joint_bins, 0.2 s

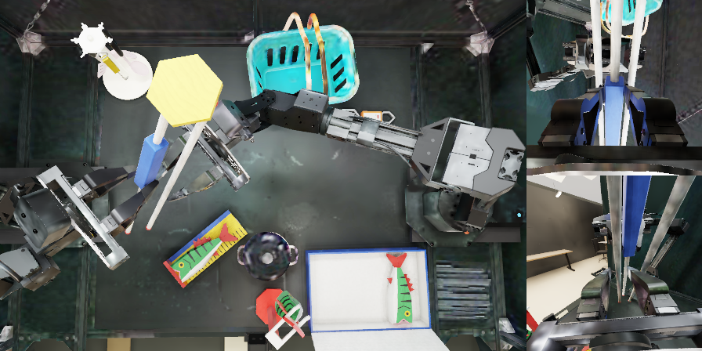R joints -20 27 -12 108 65 -114, 34 138 347, -64 75 17, 76 64 3, 30. L joints -34 -35 29 67 76 -77, 37 164 397, 60 -72 -35, 76 64 -2, 20. Camera -1 3 888, 9 -1 -100, 0 -100 1

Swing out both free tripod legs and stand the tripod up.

128 128 129 128 128 128 128 129 128 127 128 128 129 0
